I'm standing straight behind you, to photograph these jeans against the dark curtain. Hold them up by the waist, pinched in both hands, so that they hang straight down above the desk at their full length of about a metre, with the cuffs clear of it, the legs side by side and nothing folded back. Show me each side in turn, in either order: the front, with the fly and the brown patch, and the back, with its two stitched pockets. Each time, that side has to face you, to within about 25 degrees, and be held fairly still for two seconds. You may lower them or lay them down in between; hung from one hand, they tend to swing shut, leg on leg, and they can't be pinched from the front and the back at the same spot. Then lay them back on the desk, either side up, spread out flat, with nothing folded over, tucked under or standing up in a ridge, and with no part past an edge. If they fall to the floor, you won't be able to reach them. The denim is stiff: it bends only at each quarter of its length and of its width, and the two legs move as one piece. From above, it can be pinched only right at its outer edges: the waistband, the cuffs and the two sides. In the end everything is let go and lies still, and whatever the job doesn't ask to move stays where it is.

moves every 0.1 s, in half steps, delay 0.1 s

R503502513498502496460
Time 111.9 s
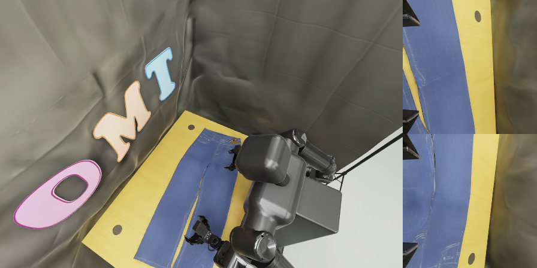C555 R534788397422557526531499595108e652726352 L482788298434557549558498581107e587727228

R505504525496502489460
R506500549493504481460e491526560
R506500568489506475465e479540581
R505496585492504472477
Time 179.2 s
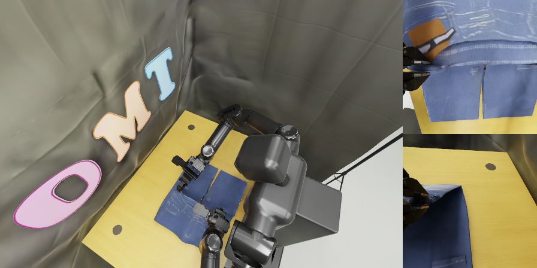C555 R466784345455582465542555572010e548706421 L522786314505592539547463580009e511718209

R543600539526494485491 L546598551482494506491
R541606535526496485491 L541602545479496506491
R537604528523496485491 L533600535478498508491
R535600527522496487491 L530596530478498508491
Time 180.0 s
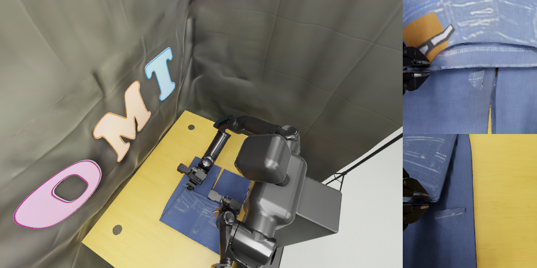C555 R477819358471595490546523586010e544714412 L535820329492598516547489588009e530749236

R509518502 L500518500
R507510501 L500510497
R506506499 L498506496
R507504498 L498506496
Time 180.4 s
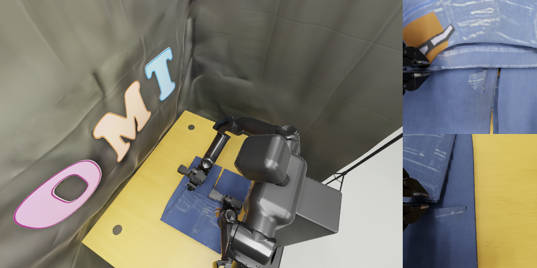C555 R478822359472596492546521586010e543715410 L536823330491599514547491588009e532751239

R507504498 L498506496
R505504497 L498506496
R504502498 L497506495
R504502498 L497504495
L497504497
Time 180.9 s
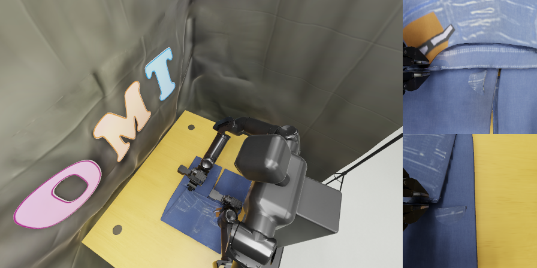C555 R478822359472596492546520587009e543715410 L536823330491599514547492588009e532751239

L497502497
L497502497
hold
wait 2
R501500498500500500531 L498500499500500500531
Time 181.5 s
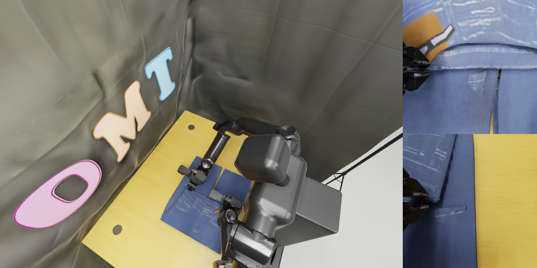C555 R478822359472596492546520587009e543715410 L536823330491599514546492588009e532751239

R501500498500500500531 L498498499500500500531
R500496500500500500524 L499496502500500500524
R500496500500500500507 L499494504500500500508
R502484507 L496482499504500498500
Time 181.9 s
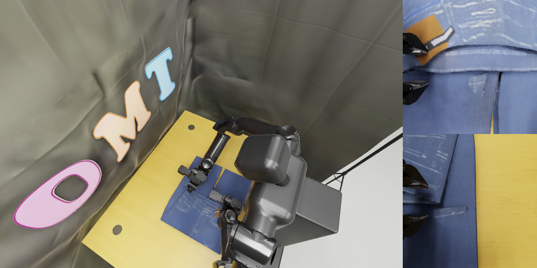C555 R479822358473596492545520587038e544715412 L535824328491599512546493588038e531750237

R507472514497502503500 L491468495508500496500
R528442532493502505500e547472563 L465442476515500494500
R550420547491500505500 L445418462520500491500
R575428547489500504500 L410428461521498494500
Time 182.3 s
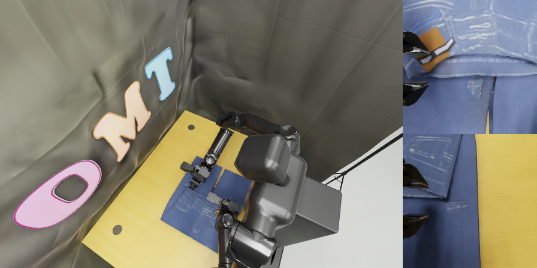C555 R484814363471595490545523586038e550712419 L532816325496598519546485588039e527746231

R594446537489500504500 L394444471519500495500
R612466525492500501500 L377460478516500500500
R615474521492500501500 L374468486513498503500e451454475
R616480498494500498500 L374478504507498504500e458480504
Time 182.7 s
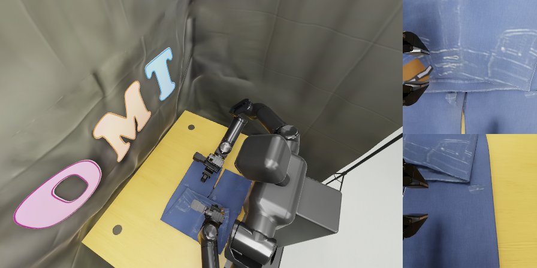C555 R507803370469593482544531585038e570705433 L508805318500595532545471585039e513734221

R615484481 L376482524505498504500
R603490442501498493500 L388484560502498507500
R592498421506500490500 L404488584497498510500
R572502396508498491500 L432492607494500510500
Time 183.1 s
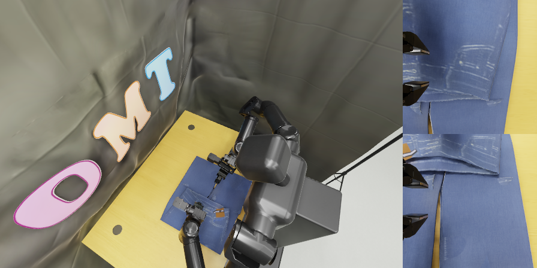C555 R525801364472595485545527585038e579706435 L488804324497595531544473586039e506735228

R563508381507496488500 L445498616491500511500
R543512383510496488500 L465504617488502511500
R532516386512498489500 L473510610485502511500
R509520408509500492500 L494514591488502508500
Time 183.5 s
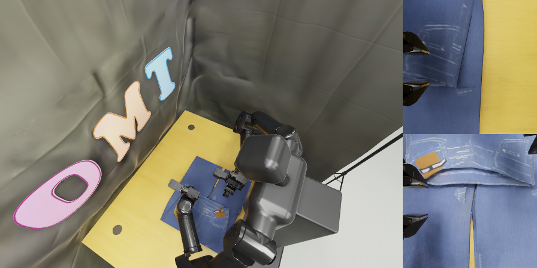C555 R536803343480598494546515587038e568721424 L478805345489597522545485588039e500742252

R496522427508500494500 L508516572488502508500
R489518454508500496500 L510514547491502505500
R493512468e460506461 L510508535495502503500
R495506488e471496481 L502502517
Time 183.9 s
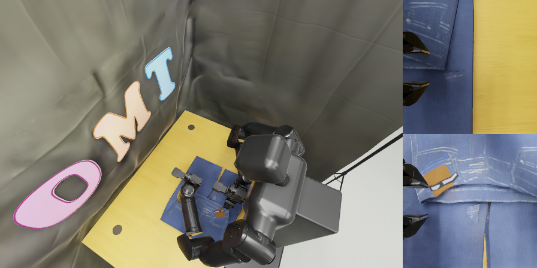C555 R536807330484599500546508588038e559730410 L478809357485598514546494588039e499744268

R496502499 L504496511
L501496506
L502496504
L503496505
L503496505
L502496504
L502498504
hold
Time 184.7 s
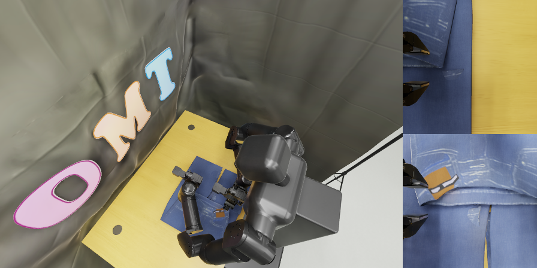C555 R536808329484599500546508588038e556730408 L478809359484598513546495588039e499744271

hold
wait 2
R500526500501500498505 L500526500
R500548500501500498505 L500546500
R504546501 L502546494
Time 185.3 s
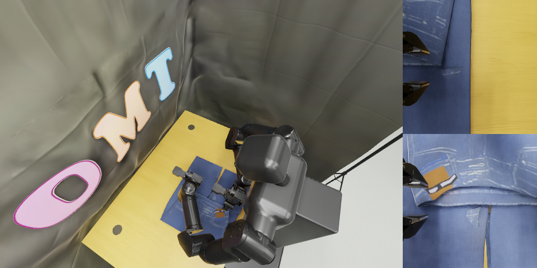C555 R535811329484599500547507588041e556731408 L478812360484598515547495588039e500744271

R506538499 L503538497
R504532498 L503534497
R506528499 L503528497
R504520498 L503522497
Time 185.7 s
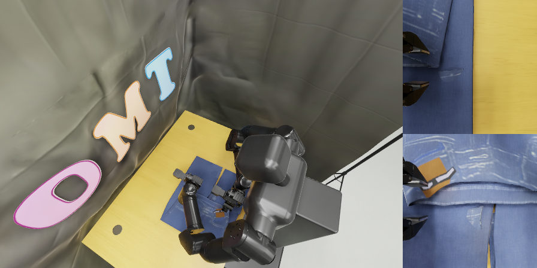C555 R535818329484599501547507588043e557733406 L478819359484598514547495588039e500744272

R504518498 L501518498e492494501
R504516498 L501518498e490494499
R506516499 L497516495
R504514498 L498516493
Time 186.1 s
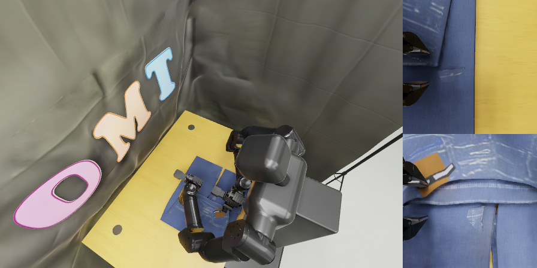C555 R535822329484599501547507588043e557734405 L479823360484598514547495588039e500744273

R504514498 L498516496
R504512498 L500514497
R504508498 L500508497
R504504498 L500504497
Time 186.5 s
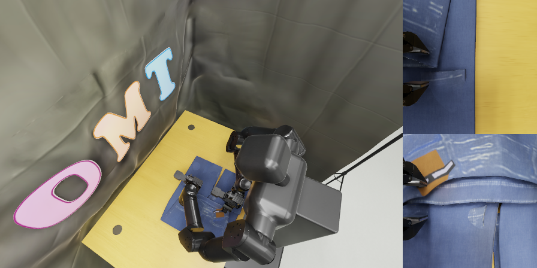C555 R535824329484599501547507588043e558735404 L479825359484598514547495588039e500744274

R504500498 L500504497
L500504497
L500502497
hold
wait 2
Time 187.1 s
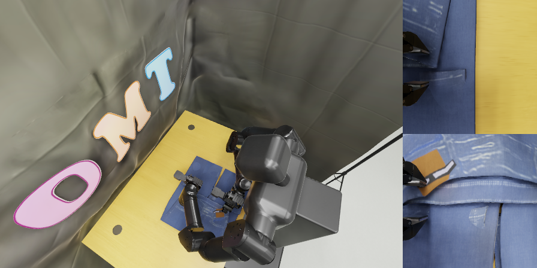C555 R535824329485599501546507588043e558735404 L479825360484598514547495588039e500744274

hold
hold
R500500500500500500460 L500502497500500500460
R500500500500500500460 L498502499500500500460
R500500500500500500469 L503500503501500498473
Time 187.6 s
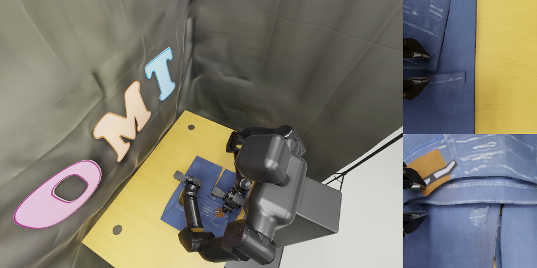C555 R536824329485599501546507588021e558735404 L478825359484598514547495588018e500744273

R498502499500500500489 L503502500500500500492
R499502502500500500491 L501502498500500500492
R499502502500500500491 L501500498500500500492
R499502502500500500491
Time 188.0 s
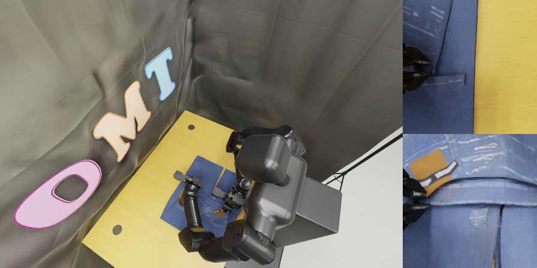C555 R535824329485599501546507588009e558735404 L478825359484598514546495588009e500744273

hold
hold
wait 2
R498488506495500503491 L497490503504498498492
R494476510491498505491 L495478509508498496492
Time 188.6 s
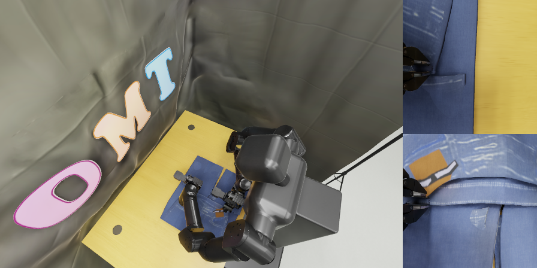C555 R536824329484599499546509588009e559733407 L478825359484598515546494589009e499743272

R489452522482496509491 L489452517515496492492
R482432531476496514491 L484432526523496488492
R474418538472496518491 L477416533529496487492
R471412538469496518491 L476410538530494489492
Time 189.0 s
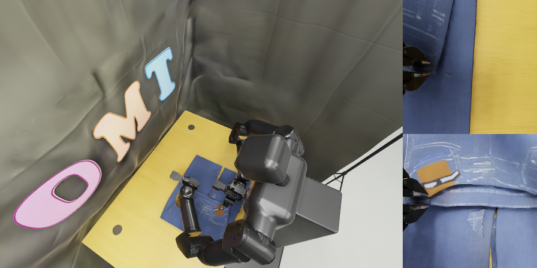C555 R535814333479596484542524587009e564726417 L476816361490597524543482589009e498743269

R473410542467496517491 L474404541530494489492
R473410542467496517491 L475404539530494489492
R470410545470496517491 L475404539529494490492
R472410547470496517491 L474402541529492490492
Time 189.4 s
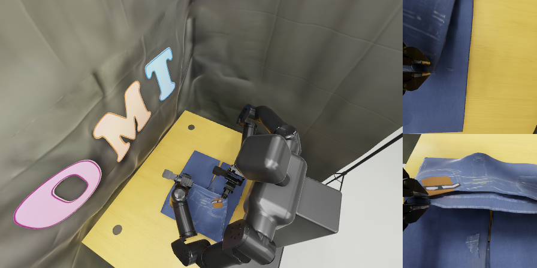C555 R531797340470586459535550580009e577710433 L471799366497591541536463585009e495740264

R469410547467496517491 L473400542530492492492
R466412550469494516491 L471400541530492492492
R465412554470494517491 L468400541528490492492e498500512
R464412556470494517491 L465398541528490492492e499500517
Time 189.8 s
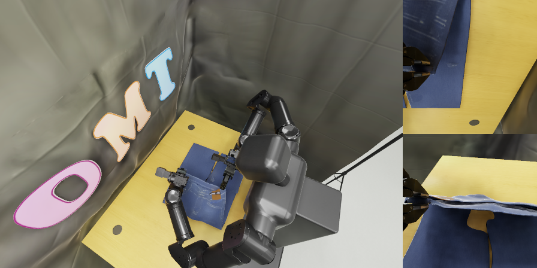C555 R526777349464567435523574563009e594694440 L465780373499581558528444578009e493739263

R466410560470494514491 L469394547529490493492
R466406563470492514491 L467392546528490495491
R466406568471492513491 L466388550528488495491
R466404568474492509491 L465388549528488495491
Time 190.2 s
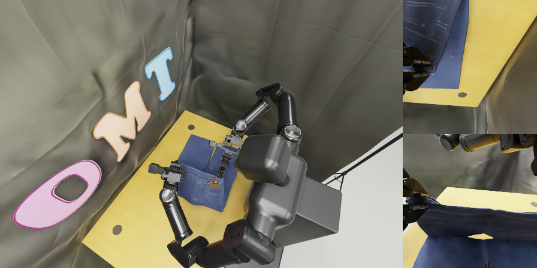C555 R522760359464548420515587546009e602687441 L460764380499572570520432570009e493739266

R471404569480490509491 L470388548525488495491
R475404570482490509491 L473388548524488496491
R482404571489490507491 L480386551525488498491
R485406571493490505491 L485388552523488498491
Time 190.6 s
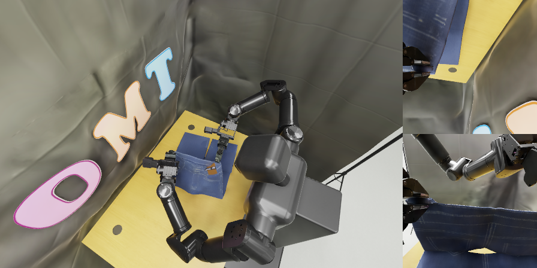C555 R519741372469533411508594532009e602682441 L455745389496560580511421560009e491737272

R491404570499492504491 L493390552521490500491
R496406570506492502491 L498390553521490500491e485478534
R502408567513492503491 L503394549521490500491e481476529
R504414561516490503491 L508398546520492501491
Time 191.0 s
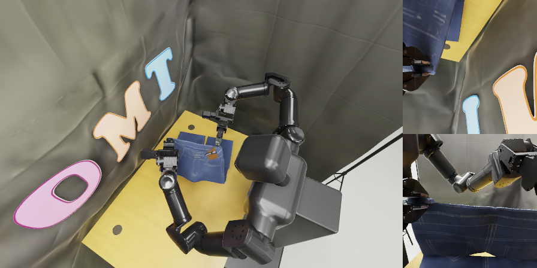C555 R519721389476535409505594534009e601675441 L454724400489548587505413548009e490735281

R506416555519490503491 L511404543517492501491
R506420552522492502491e484444494 L511406540516492500491
R507428545522494502491e485442493 L511414533513492500491e476468522
R505436541523494501491 L511424527510494501491e470464511
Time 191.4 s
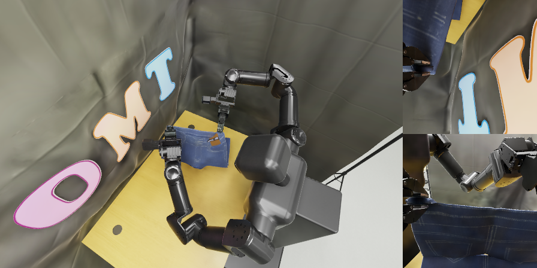C555 R522707398482545412503589545009e598667440 L456710406485540590501409541009e489732287

R503440537523494501491 L510428522510494503491
R507440535527494502491 L512428520512494502491
R510432535530494504491 L516422521510494501491e481464523
R509424536533492504491 L515416520509494502491e474454522
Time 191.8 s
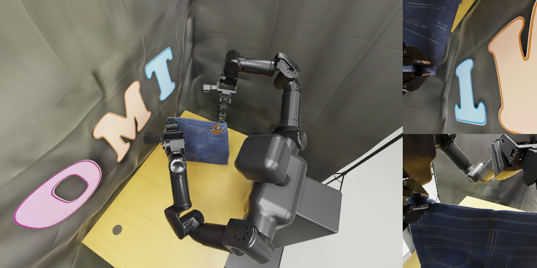C555 R523696406486558420502581559009e596650435 L457697411480535591499407536009e486726291

R506420534536490504491 L511410515507492504491
R506422531539490504491 L511410512509492502491
R502424525539490504491 L509410508509492502491
R500426521539488504491 L507412504509490502491e475444518
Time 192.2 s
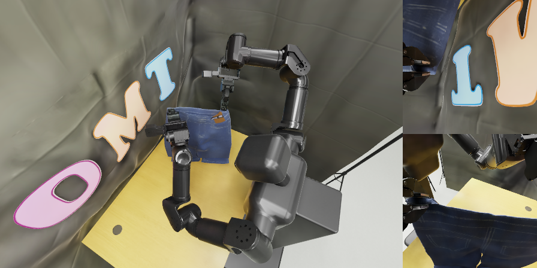C555 R525681414490576436497564577009e596634426 L459683413474532591498405532009e483719296

R499456510523492504491e503452456 L506440502507494501491e476456504
R499488502509498502491e505476475 L506468499
R502502504 L504486501
L503484500
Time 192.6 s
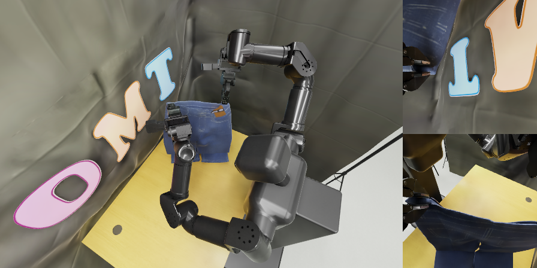C555 R525673415491584446493554584009e596626419 L459675414471530591497405530009e481713297

L503484500
L503484500
L503486500
L503488500
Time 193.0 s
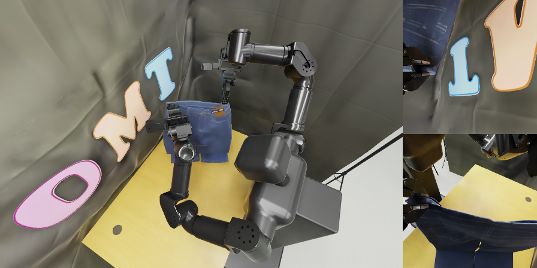C555 R525673416490584446493553584009e596626419 L459675414471530591497405530009e480713297

L503490500
L502492501
L500494500
L498496499
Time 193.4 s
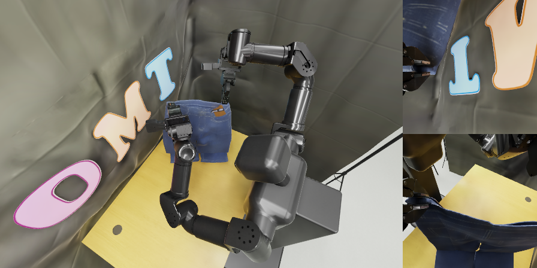C555 R525673416490584446493553584009e596626419 L460674414471529591497405530009e480713298

hold
hold
hold
R496472507514494502491 L497472497502496501491
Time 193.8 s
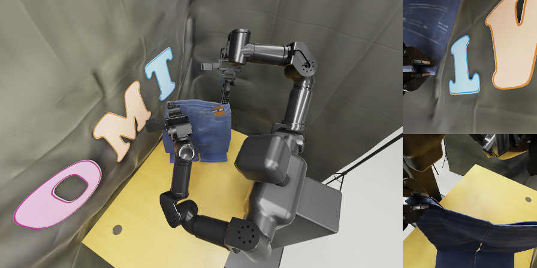C555 R525673416490584446493553584009e596625418 L460674414471529591497404529009e480712298

R494444516530490504491 L495444493502492501491
R490432515537490505491 L493428489503490503491
R487432513536492507491e494446422 L490430487504490501491e476440501
R481432510536490507491e493448418 L486434483503490500491e472436493
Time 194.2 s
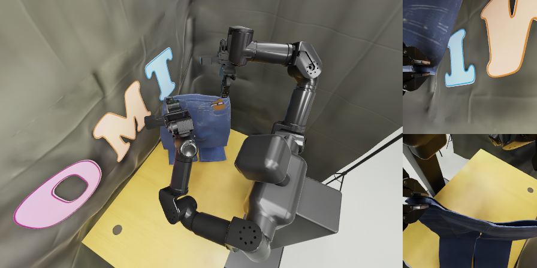C555 R523662418491594466484532593009e595617408 L458661412465527590494404526010e479706300

R480430512536490507491 L483432480502488504491
R475432508535490508491 L480436478502488504491
R469432503534488510491 L474438475502486501491
R462430499534486510491e483478442 L468436470502486501491e480436483
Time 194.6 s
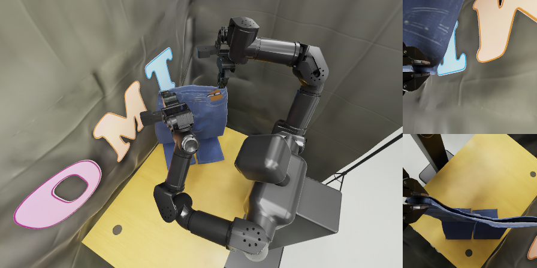C555 R519650420489599488477509597009e593611397 L455649407458524588494403524009e475696300

R459432497532486511491e481480445 L467436467502486501491e476430475
R456430497534486513491 L461436462502484504491
R453430494534486513491 L463440464502484504491
R446432489531484513491 L458442457502484501491
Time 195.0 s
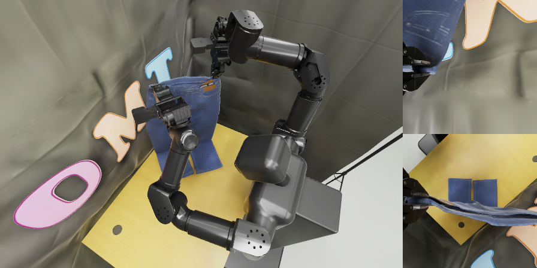C555 R509634420480597514467480592009e588607386 L447633400448521583492402520009e472682296

R443434487530484514491 L455440454500484500491e489436470
R442434485530482514491 L454440452500482500491e490430465
R442434483528482516491e477502494 L456440450500480503491
R439438483527482515491e477504502 L457444448499480502491
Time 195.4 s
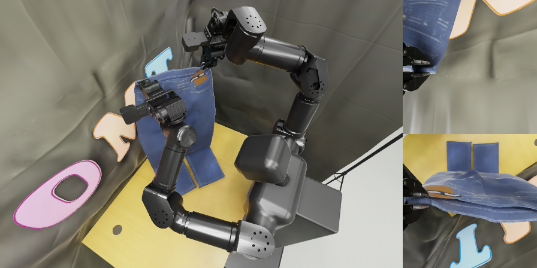C555 R499623419470590531460459582009e585606382 L440622391440520578490402517009e471672293

R436440480524480515491 L454446446497480500491
R437440479524478518491 L457446443497478500491e504436470
R438440477524478518491 L456446440497476500491e508432468
R438440477524478518491 L459444437497476500491
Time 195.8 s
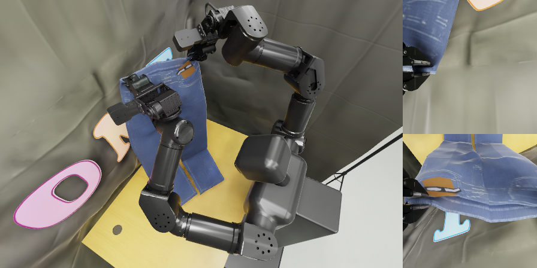C555 R486610416455578542456439566009e580607382 L432610380430520569488402516009e472661289

R438442477523478519491e481506513 L462448437496476499491
R440444476520478519491e481508520 L463450435494474498492
R438448474517476520491 L464448434495474496492
R439448473519476521491 L467448433495474496492e528432476
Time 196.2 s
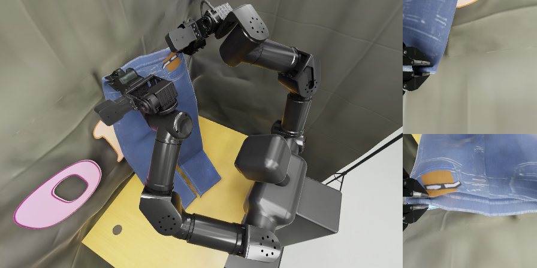C555 R472598412438563547457422546009e576608383 L426598368420522556484403516009e475650285

R441448474518476523491 L471450434494474495492e532432477
R447450476515478520491 L474452431494474498492
R453454479512480517491 L478460440495476496492
R454456477512480517491 L481464445495478493492
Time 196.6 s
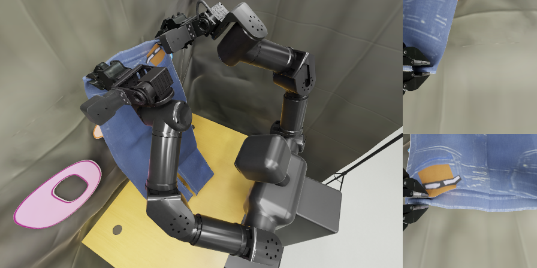C555 R459587406421544541464411527009e572610385 L421587354412526540478404516009e482637283

R455454476512480520491e478514520 L482464446495478493492e539450496
R474462478508486515491e485510518 L492470454495482496492e536456491
R490470484504490511491 L499476457496484499492
R503478490502494507491 L502488473497492497492
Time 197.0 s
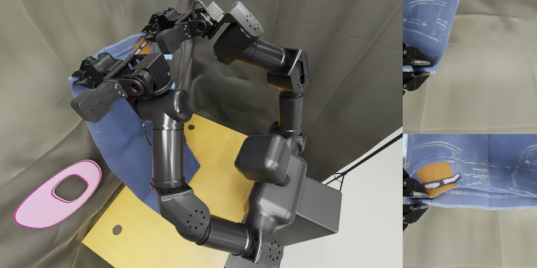C555 R452580401413534536470406517009e570611388 L421580347409529531474405515009e487630282

R512486495 L503498484
R515486494 L502500488e511484483
R514486493 L502500488e514480480
R514486496 L501498483497494500492
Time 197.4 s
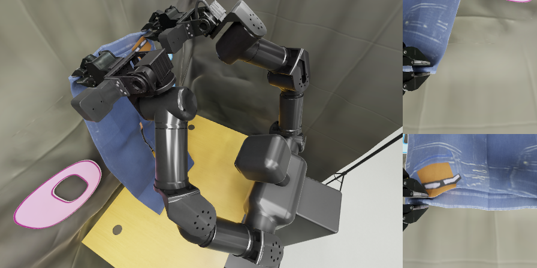C555 R454578400412532534471405516009e571611388 L423578345410530530473405515009e490627281

R514488496 L499500486
R510492498 L493504489
R506492499 L492506491e503494490
R504494501 L491508492e503494490
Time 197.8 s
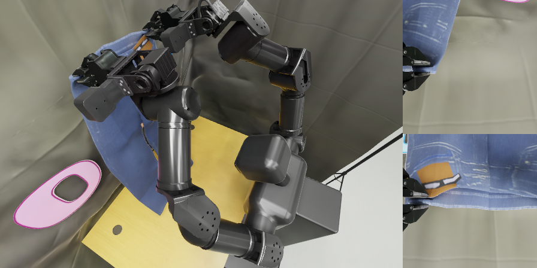C555 R455577399412532534472405515009e572611388 L424577344409530530473405515009e491625279

R504494501 L491506489
R504494501 L489506491
R504494501 L489506491
R504494501 L491506495
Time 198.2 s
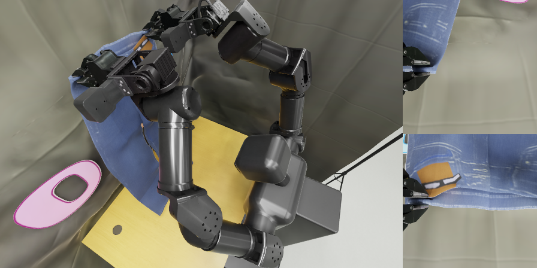C555 R455577399412532534472405516009e572611388 L424577343409530529474405515009e492624278

R504494501 L494506498
R503496503 L497506500
R503496503 L497504500
R502496501
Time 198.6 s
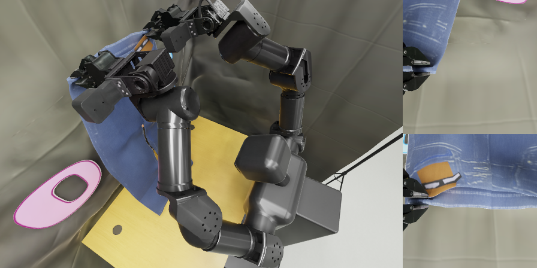C555 R455577399412532534472405516009e572611388 L423578343409530528473405515009e492624278

hold
hold
hold
L500500500
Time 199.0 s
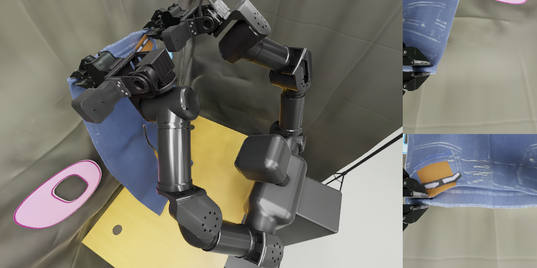C555 R455577399412532534472405516009e572611388 L423578343409530528473405515009e492624278

R500496500 L500498500
R500494500 L500496500
R500496500 L502494501e514488496
R499496502 L504492501e515486494
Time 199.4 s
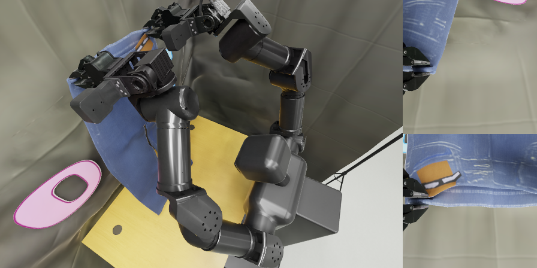C555 R456576399412532534472405516009e572611387 L422578343409531528472405515009e492624278

R499496502 L504490495
R499496502 L501492498
R499498502 L502492501
R499498502 L503492503
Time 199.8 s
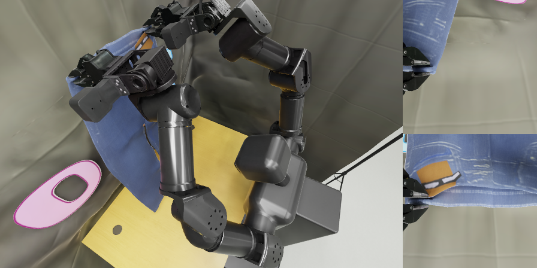C555 R456575399412532534472405516009e571611387 L423577342409531528472405515009e494623278

R499498502e488506505 L502492501
R499496502e486506504 L502492501
R497496500 L503488500
R499484502 L504480501
